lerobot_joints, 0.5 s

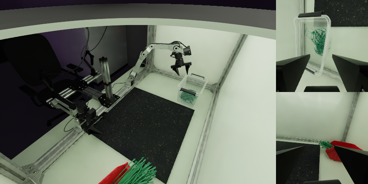R joints 1 1 0 -1 -1 -6, 243 -287 177, 100 3 -6, 4 -99 11, 88. L joints 22 114 116 -68 7 104, 445 441 215, 42 3 -91, -90 -9 -42, 66. Camera 632 -569 820, -41 65 -64, 85 53 0
{"right_j1.pos": 0.6, "right_j2.pos": 0.7, "right_j3.pos": 0.5, "right_j4.pos": -1.4, "right_j5.pos": -1.5, "right_j6.pos": -5.7, "right_grip.pos": 100, "left_j1.pos": 21.9, "left_j2.pos": 113.9, "left_j3.pos": 116.3, "left_j4.pos": -67.9, "left_j5.pos": 7.3, "left_j6.pos": 104.1, "left_grip.pos": 75}

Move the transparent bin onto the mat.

{"right_j1.pos": 0.6, "right_j2.pos": 0.7, "right_j3.pos": 0.5, "right_j4.pos": -1.4, "right_j5.pos": -1.5, "right_j6.pos": -5.7, "right_grip.pos": 100, "left_j1.pos": 23.0, "left_j2.pos": 119.4, "left_j3.pos": 122.1, "left_j4.pos": -71.0, "left_j5.pos": 7.5, "left_j6.pos": 108.4, "left_grip.pos": 75}
